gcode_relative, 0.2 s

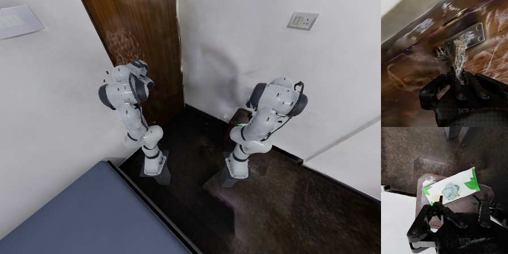R 334 -536 133, 0 0 -100, 34 94 0, 74. L 619 591 445, 72 69 -9, 35 -25 90, 18. Camera -458 3 1034, 62 4 -79, 4 -100 -2

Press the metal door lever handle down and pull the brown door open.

T1 G91 G1 X-0.2 Y0.4 Z1.4 A0.0 B0.0 C0.0 S74.4
T2 G91 G1 X-3.2 Y-0.8 Z-4.6 A2.5 B4.0 C0.2 S0.6
